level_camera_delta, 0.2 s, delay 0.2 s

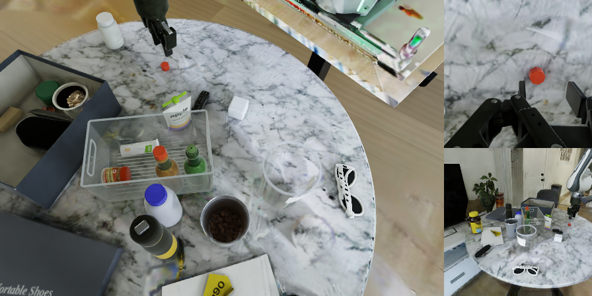R -156 550 585, 2 100 2, 61 0 -79, 51. Camera 630, 0 89 46, 100 0 0

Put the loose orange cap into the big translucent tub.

R493500498498499501499
